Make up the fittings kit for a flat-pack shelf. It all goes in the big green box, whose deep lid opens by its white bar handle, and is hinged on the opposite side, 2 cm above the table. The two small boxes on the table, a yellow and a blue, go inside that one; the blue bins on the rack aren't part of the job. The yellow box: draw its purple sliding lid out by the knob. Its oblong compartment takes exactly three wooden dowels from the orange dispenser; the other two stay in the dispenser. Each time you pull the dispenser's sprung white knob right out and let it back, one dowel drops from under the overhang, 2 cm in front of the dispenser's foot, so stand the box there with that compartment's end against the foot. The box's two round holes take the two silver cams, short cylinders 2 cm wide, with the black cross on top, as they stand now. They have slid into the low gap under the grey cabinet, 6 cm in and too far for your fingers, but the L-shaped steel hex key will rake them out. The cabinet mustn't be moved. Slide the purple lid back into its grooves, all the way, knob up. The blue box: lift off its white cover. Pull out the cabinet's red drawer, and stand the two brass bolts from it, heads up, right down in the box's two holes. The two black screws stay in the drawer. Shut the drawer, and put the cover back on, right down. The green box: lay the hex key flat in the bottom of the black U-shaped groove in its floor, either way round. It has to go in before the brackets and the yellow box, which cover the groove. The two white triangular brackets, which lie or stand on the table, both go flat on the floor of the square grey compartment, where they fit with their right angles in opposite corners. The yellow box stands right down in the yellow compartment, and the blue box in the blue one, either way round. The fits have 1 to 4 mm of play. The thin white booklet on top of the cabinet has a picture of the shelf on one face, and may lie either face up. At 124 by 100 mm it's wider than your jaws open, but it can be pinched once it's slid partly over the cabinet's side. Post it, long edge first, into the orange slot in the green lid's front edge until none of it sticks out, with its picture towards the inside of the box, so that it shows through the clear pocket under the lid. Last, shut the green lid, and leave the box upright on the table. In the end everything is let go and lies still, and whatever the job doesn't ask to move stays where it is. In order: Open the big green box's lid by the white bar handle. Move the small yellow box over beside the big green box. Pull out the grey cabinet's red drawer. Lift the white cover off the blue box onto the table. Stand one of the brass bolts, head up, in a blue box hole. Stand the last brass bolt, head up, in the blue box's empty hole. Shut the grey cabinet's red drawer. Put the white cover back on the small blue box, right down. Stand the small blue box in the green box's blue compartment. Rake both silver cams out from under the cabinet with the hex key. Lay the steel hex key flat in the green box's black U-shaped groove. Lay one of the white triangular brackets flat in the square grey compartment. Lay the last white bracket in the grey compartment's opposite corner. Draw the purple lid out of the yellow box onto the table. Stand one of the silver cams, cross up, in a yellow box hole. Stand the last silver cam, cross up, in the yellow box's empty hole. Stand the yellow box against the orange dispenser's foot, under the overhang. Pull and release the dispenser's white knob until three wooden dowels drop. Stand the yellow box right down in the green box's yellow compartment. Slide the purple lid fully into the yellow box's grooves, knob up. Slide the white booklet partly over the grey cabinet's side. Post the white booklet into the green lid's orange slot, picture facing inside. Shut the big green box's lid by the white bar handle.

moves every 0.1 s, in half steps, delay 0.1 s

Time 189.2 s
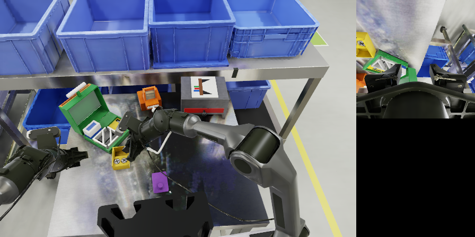C549 R462669368437576514476498403027 L414663343485583553404499473059

R694444569497558495500 L626540553511508506514
R700450558497560495500 L619534540512510502510
R707462539497562495500 L601526525510510498505
R709472525497562495500 L587522515510508498500
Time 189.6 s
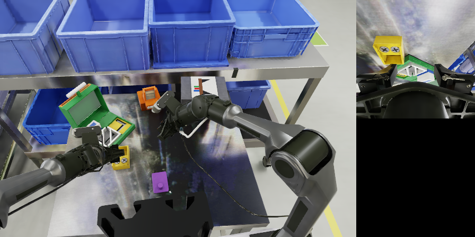C549 R494658378445577532447497416027 L437672352488581557402501480075

R712482503497566493500 L558510507508506499500
R712490491497568493500 L536502503506504501500
R706500474497568495500 L510490501505500505500
R700510463499568496500 L494484499505498507500
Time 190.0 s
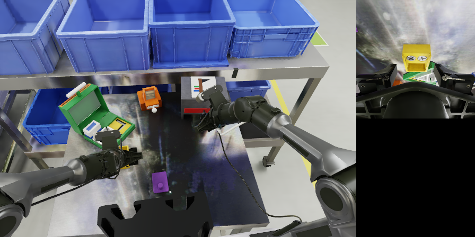C549 R528651377461578550419498441027 L449678354496581559401506485075

R673516451499562496500 L484482500505498509500
R652518446499558496500 L480480499505496509500
R621516447498548498500 L480480499507496509500
R598516452500542500500 L480480499507496509500
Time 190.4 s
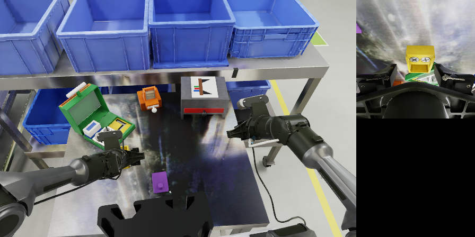C549 R556649366480576561404497472027 L451678354497580559401507485075

R570518466498530498500 L482482499505498509500
R552522479496522497500 L482486495503498507500
R533522495495514495500 L486492496
R521522505493506495500 L490498497
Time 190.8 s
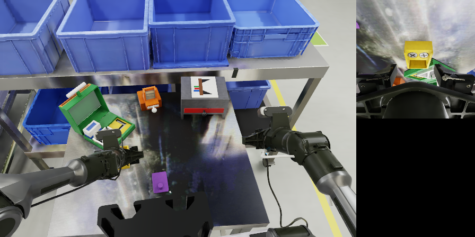C549 R565649358488574566401495488027 L449676355495579562401506484075

R514522512493504493500 L495504495
R512522514493502493500 L497504495
R510522514493502495500
R508522513493500495500
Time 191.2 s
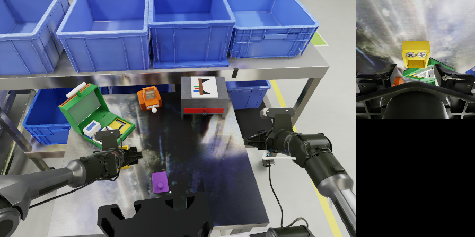C549 R567649358490574566401495490027 L448676354494579562401504484075

R508520513495500495500
R506514511
R505506509
R503502505
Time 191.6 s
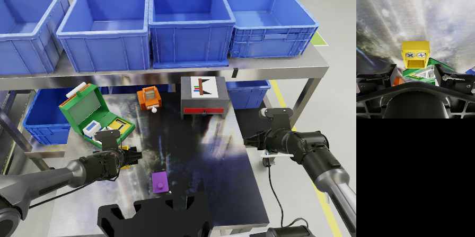C549 R567651359491576564401497490027 L448676354494579561401504484075

hold
hold
hold
hold
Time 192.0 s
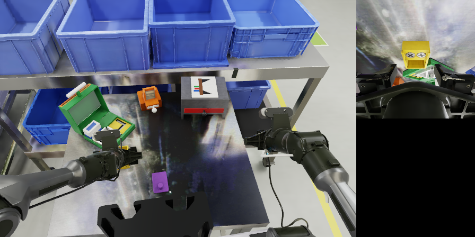C549 R568651359492576564401498490027 L448676354494579561401504484075

L495514503500498500500
L493530507
L491544509500496502500
L490556511
L496550512
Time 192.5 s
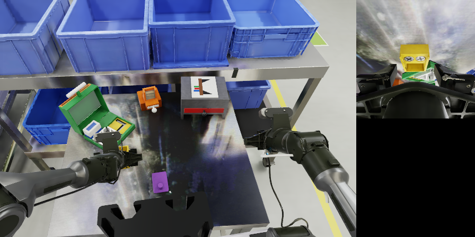C549 R568651359492576564401498490027 L448679355492578562401502485075

L500542512499498496500
L501526508499498496489
L497516504499496496489
L494510501498496498493
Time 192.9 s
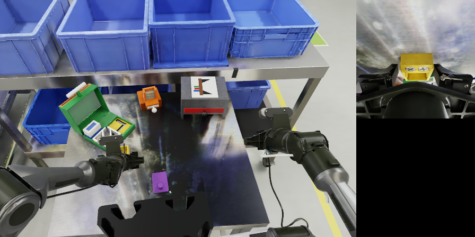C549 R568651359492576564401498490027 L449685356494578562401503486068

L492508501
L492508501
L492506501
L494506499498494500460
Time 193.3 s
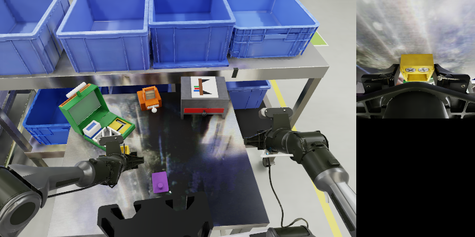C549 R568651359492576564401497490027 L448685356494578562401504486064

L496502499500496500460
L496502499500496500460
L496502499500496500460
L498502500500498500460
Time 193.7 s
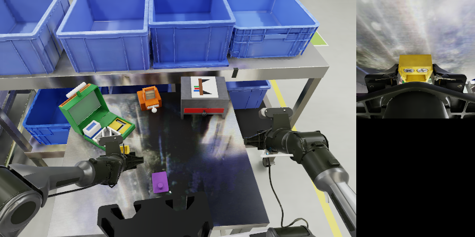C549 R568651359492576564401497490027 L448685356494578562401504485056

hold
hold
hold
hold
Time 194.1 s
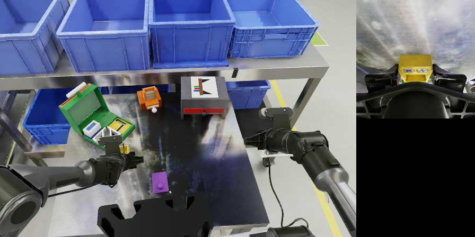C549 R568651359492576564401497490027 L448685356494578562401504484056

L502484498
L505466497500502500490
L514440500
L527416506507504497490
L557406549511500496490
